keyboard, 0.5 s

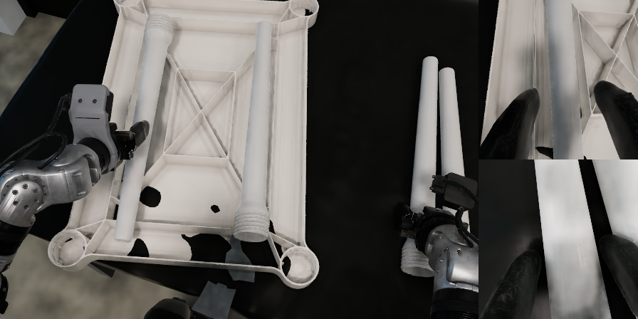R 295 691 218, 15 81 57, 97 -1 -23, 48. L -174 600 328, 19 65 73, 98 -18 -9, 42. Camera 714, 0 91 42, 100 0 0

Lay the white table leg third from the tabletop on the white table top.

R> a1 x48
